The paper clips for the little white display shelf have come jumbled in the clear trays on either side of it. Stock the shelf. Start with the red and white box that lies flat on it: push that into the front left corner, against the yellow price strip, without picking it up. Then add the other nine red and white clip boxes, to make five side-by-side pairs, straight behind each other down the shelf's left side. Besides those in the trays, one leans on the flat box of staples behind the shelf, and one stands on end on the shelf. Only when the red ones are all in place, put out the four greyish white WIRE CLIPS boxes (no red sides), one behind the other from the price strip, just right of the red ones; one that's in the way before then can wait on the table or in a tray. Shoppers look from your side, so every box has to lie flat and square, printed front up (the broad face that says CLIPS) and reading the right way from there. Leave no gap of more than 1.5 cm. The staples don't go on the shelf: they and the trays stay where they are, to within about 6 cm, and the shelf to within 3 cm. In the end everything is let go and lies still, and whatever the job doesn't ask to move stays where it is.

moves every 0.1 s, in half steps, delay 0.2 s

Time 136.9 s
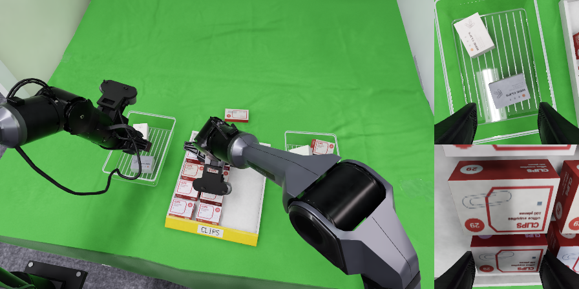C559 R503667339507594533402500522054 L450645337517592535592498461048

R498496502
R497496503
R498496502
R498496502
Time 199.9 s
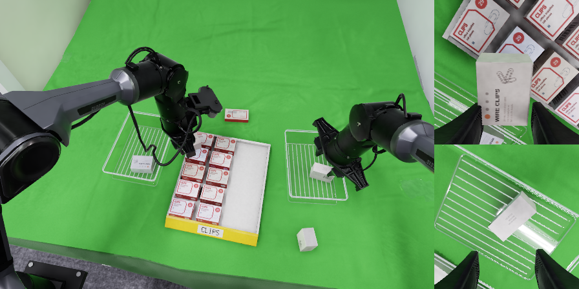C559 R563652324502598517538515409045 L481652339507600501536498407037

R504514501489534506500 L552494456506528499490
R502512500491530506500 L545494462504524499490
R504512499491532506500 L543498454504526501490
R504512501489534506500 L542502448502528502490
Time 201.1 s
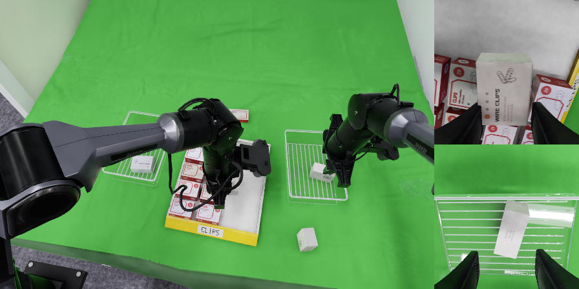C559 R565656326502600508487508401045 L502655313506600499495499400037

R499508496492518502500 L511504473502514502490
R499508496492516502500 L508504478502512502490
R499508496492516502500 L508502478502512502490
R501508496492512502500 L506502480502512502490
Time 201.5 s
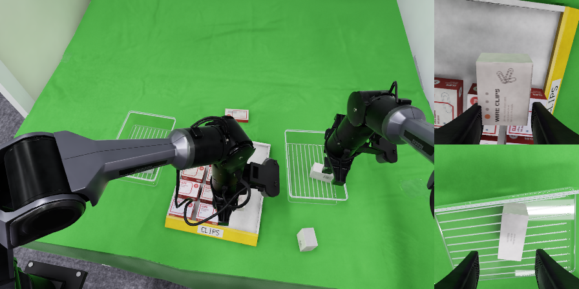C559 R565657327502600506477506403045 L504656307504600497488498401037

R501506496492510502500 L505504485502510502490
R501506496492510502500 L505504487502510502490
R499506496492510502500 L506504489502508502490
R499506496494510501500 L503502487502508502490
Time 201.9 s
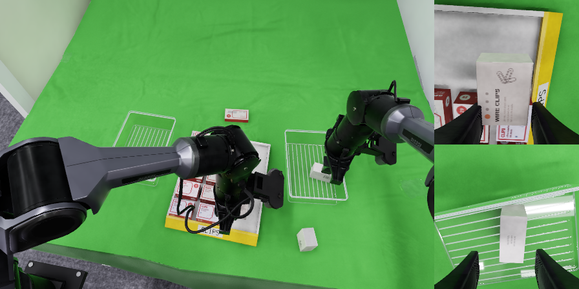C559 R566658327503600504471504405045 L506657303503600497482498402037

R499506496494508501500 L504500489502508500490
R497506497495506503500 L503500495
R497506497494504501500
R497504497494502501500 L501498504
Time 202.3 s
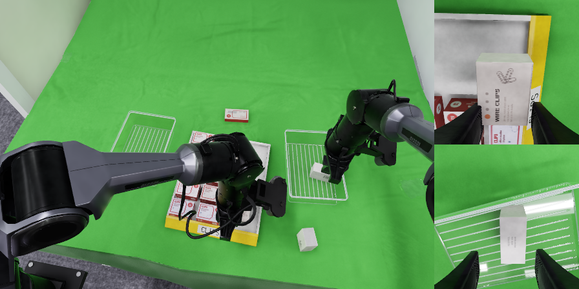C559 R566658327503600503467504406045 L507658301502600497478497402037

R499504494 L499496504
R497502495 L499496504
R497502497 L499496504
L500496502
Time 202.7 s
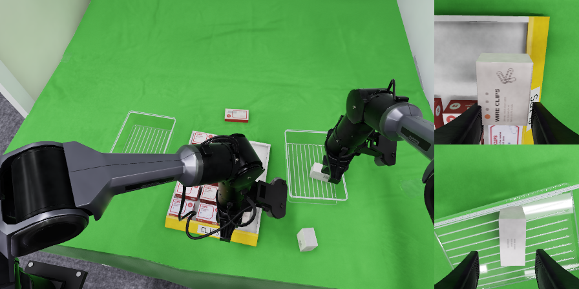C559 R566658327503600502466502406045 L507658301502600497478497402037

L500496502
L500496502
L500496500
hold
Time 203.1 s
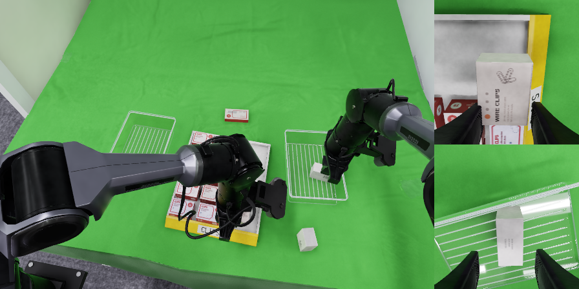C559 R566659326502600501466501406045 L506658301502600497477498403037

L502496502
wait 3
R498518500 L502510502
R496534499 L505520503500498498490
R496532501502500502500 L505520503
R498536498 L500530502
R500534498 L494536501
R500536498 L492538500
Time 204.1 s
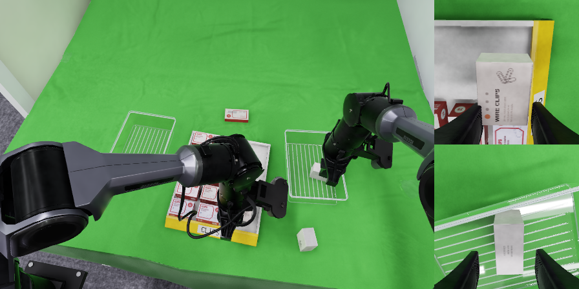C559 R566662327502600501466501406045 L508659302505600499477500403037

R499526496 L492530500
R500522498 L494526499
R500520498 L492526500
R499522496 L492528500
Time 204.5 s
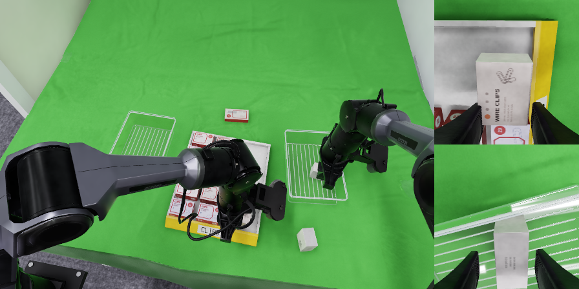C559 R565666327502600501466502406045 L508662302505600498477500403037

R501524496 L491530498
R501526496 L492528500
R501522496 L492526500
R501514496 L492522500
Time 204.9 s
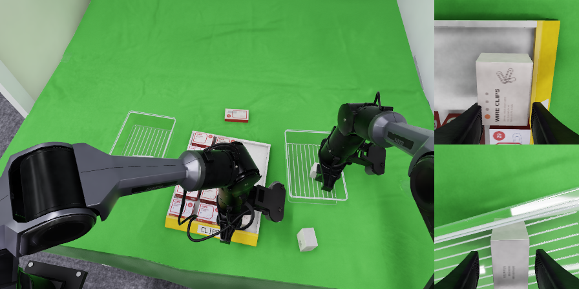C559 R565669326502600500466501406045 L507664301505600498477500403037

R501508496 L492518500
R501506496 L492516500
R501506496 L492514500
R501506496 L492516500
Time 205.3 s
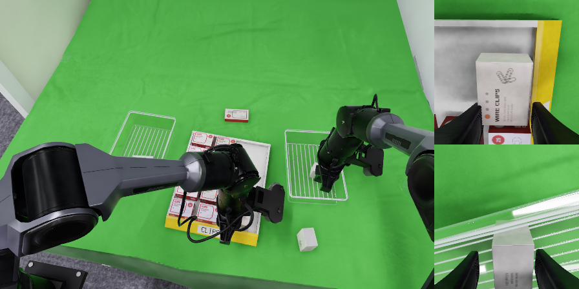C559 R565670327502600501466502406045 L507665301505600499477500403037

R501504496 L494512499
R502504498 L496508499
R502502498
hold
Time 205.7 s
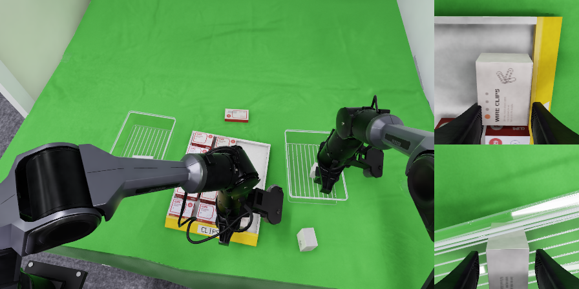C559 R565671326502600500466501406045 L506666301503600498477499403037

hold
hold
hold
hold
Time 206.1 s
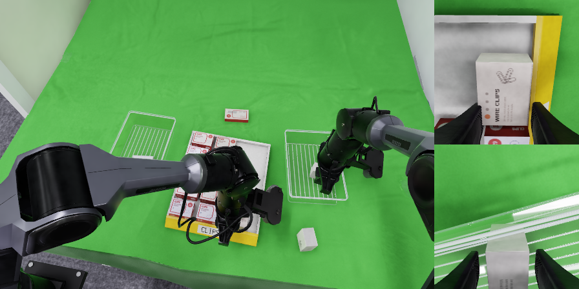C559 R565671326502600501466501406045 L506667301503600498477499403037

R500498502500500500472 L500500500500500500514
R500498500500500500472 L500500500500500500506
R498498502500500500485
R498498502500500500492
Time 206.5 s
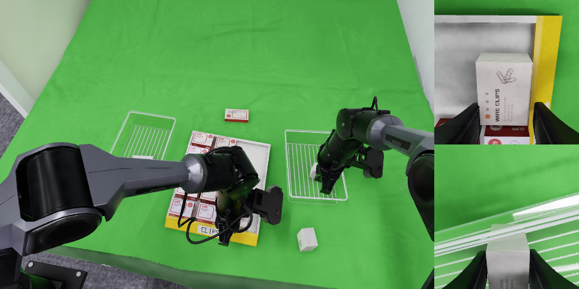C559 R565671326502600501466501406025 L506667301503600498477499403046

R500500502500500500493
R500500502500498500493
R498498502
R498474502 L500482500
R500450502 L500464500
R500430502 L500448500
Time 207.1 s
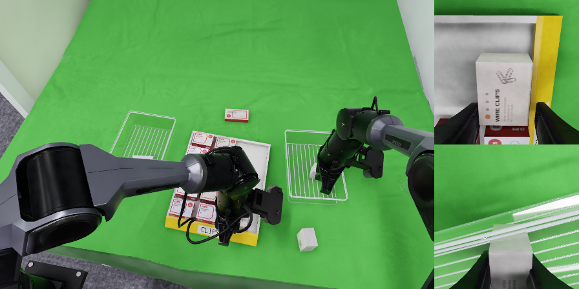C559 R565671326502600501466501406024 L506667301503600498477499403043

R498418502 L502436502
R498416502 L499444504492498493500
R498418500 L493458506484498491500
R498442500500452498490 L490466508479496488500
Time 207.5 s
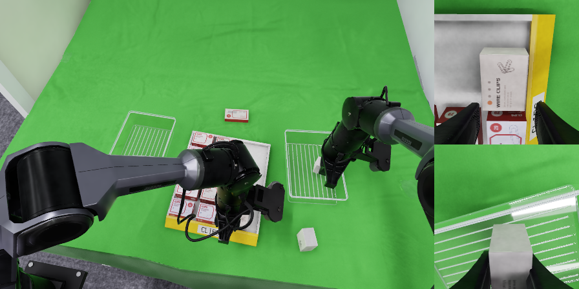C559 R566661326502600500465501406024 L506660301504600497478498403043

R498466500499404496490 L489468506477496487500
R498484500499368496490 L491466504478498484500
R498488502499356494490 L490466502478498482500
R500488502499352494490 L492466502479498480500
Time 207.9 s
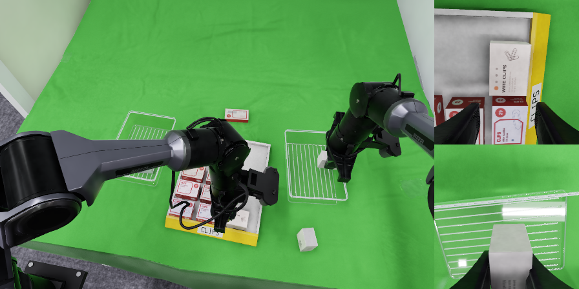C559 R566655326501600500493500400024 L505657303510599487480489403043

R503488503501352494490 L495464503479498480500
R474492493501392506490 L497464505481500479500
R445494483500432520490 L497462507483500479500
R446494485500468520490 L498470502488500484500
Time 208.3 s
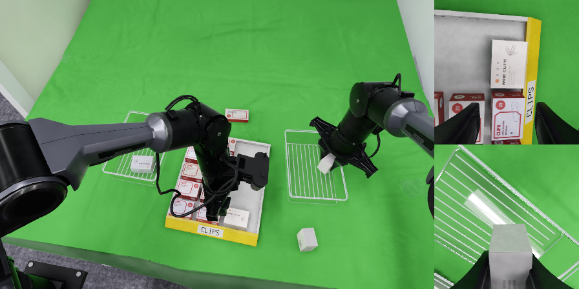C559 R566655325501600500572499430024 L504653305522595476481480404043

R432494478498478527490 L498468502488500484500
R421494476498480531490 L499466504488498482500
R436492477499482525490 L500468500490500484500
R430488476500482529490 L499466504492498481500
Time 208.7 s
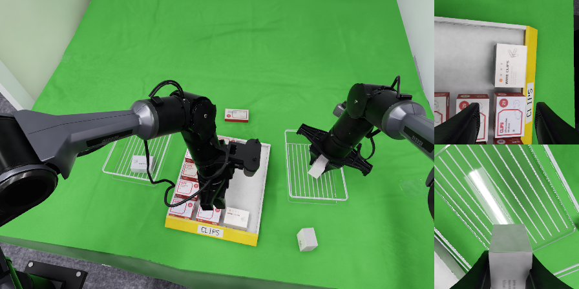C559 R557655322486599498580510441024 L504649307530590470481475405043

R423486475501482533490 L499462506492498479500
R436486479501484526490 L499468504492500483500
R430482478502484530490 L500464508494500481500
R422478478503484534490 L500462510493498479500
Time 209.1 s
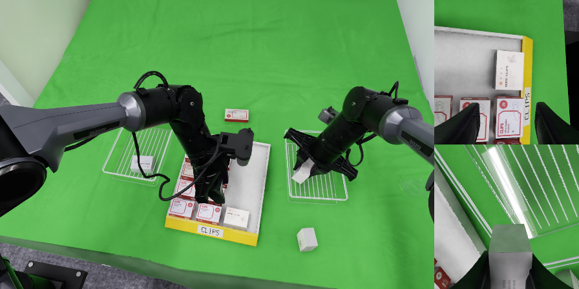C559 R546654319471596496582523447024 L503646309540586468481473406043

R439480480503486526490 L501466506494500483500
R432476480506486529490 L502462510494498481500
R424470479509484535490 L501458512495498478500
R439474484508486527490 L501464506496500482500
